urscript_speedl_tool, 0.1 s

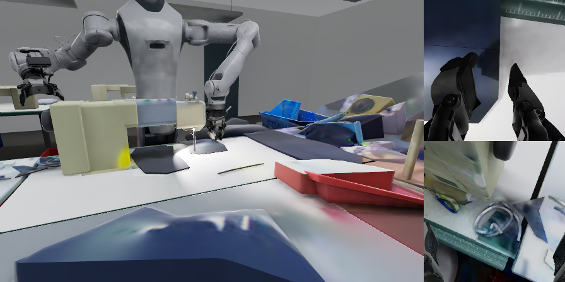R -615 78 819, 57 59 -57, -71 2 -70, 121. L 26 288 1066, 0 100 0, 86 0 50, 29. Camera 308, 0 27 96, 100 0 0

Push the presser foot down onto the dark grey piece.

speedl(in_tool([0.000, 0.000, 0.000, 0.00, 0.00, 0.00]), a=5) # right
rq_move(0) # right
speedl(in_tool([0.003, -0.001, -0.074, 0.00, 0.40, -0.49]), a=5) # left
rq_move(191) # left
